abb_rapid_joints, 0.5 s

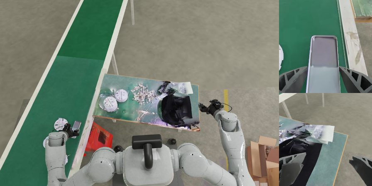R joints -143 -37 143 -117 60 37 17, 389 -442 219, 80 15 -58, 16 -99 -3, 79. L joints 135 -37 -125 -91 -32 31 -37, 309 520 33, 55 -13 -82, -23 -97 0, 49. Camera -105 27 1299, 49 -1 -87, -5 -100 -2
T_ROB_R: MoveAbsJ [-143.1,-37.3,143.3,-117.2,60.1,37.4,16.7], vmax, fine, tool0;
T_ROB_R: g_MoveTo 78.8;
T_ROB_L: MoveAbsJ [134.6,-36.6,-124.6,-91.4,-32.2,31.0,-37.1], vmax, fine, tool0;
T_ROB_L: g_MoveTo 49.3;

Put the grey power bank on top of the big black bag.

T_ROB_L: MoveAbsJ [136.2,-36.2,-127.6,-93.8,-32.5,33.0,-38.3], vmax, fine, tool0;
T_ROB_L: g_MoveTo 6.9;
